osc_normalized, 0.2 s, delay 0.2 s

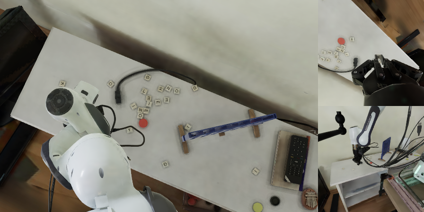R 386 390 83, -1 -1 -100, -68 74 0, 17. Camera 381 127 1266, 12 6 -99, 43 -90 0

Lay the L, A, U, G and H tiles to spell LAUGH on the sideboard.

[0.031, 0.195, -0.048, -0.003, -0.002, 0.407, 1.00]
